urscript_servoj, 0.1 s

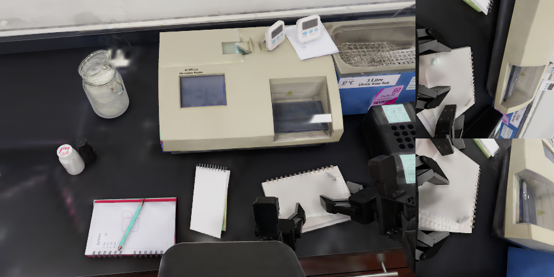R joints 14 -30 -21 -135 -25 71 37, 390 -279 19, 59 49 -64, 50 -85 -19, 85. L joints -10 8 -64 -117 46 20 69, 345 -145 26, 83 -28 -48, -13 -94 31, 66. Camera 5 7 859, 54 3 -84, 2 -100 -3
servoj([0.2409, -0.5229, -0.3616, -2.3641, -0.4340, 1.2367, 0.6497]) # right
rq_move(52) # right
servoj([-0.1823, 0.1373, -1.1247, -2.0346, 0.8050, 0.3470, 1.1996]) # left
rq_move(97) # left

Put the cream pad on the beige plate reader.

servoj([0.2431, -0.5195, -0.3566, -2.3735, -0.4492, 1.2457, 0.6671]) # right
rq_move(58) # right
servoj([-0.2068, 0.1408, -1.1405, -2.0309, 0.8552, 0.3637, 1.2122]) # left
rq_move(102) # left
